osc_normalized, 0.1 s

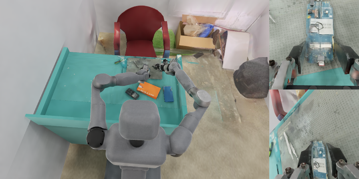R 775 -123 48, 54 50 -67, -16 -73 -67, 25. L 709 -58 11, 62 -14 -77, -21 -98 0, 47. Camera -179 17 1212, 51 2 -86, 7 -100 2

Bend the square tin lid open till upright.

[0.001, -0.008, 0.000, 0.000, 0.000, 0.000, 0.46, -0.023, 0.007, 0.036, 0.000, 0.000, 0.000, 0.26]
